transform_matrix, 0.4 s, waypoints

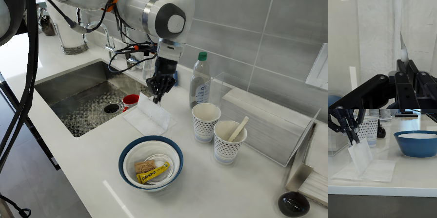R 627 -53 81, -33 9 -94, 93 -13 -34, 9. Camera 215 -464 505, 57 53 -63, 65 -76 -4
matrix: 0.149 0.931 -0.333 0.627 0.988 -0.125 0.091 -0.053 0.043 -0.343 -0.938 0.081; gripper: 0.009

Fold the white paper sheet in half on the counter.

matrix: 0.145 0.927 -0.345 0.632 0.989 -0.136 0.050 -0.055 0.000 -0.349 -0.937 0.084; gripper: 0.000
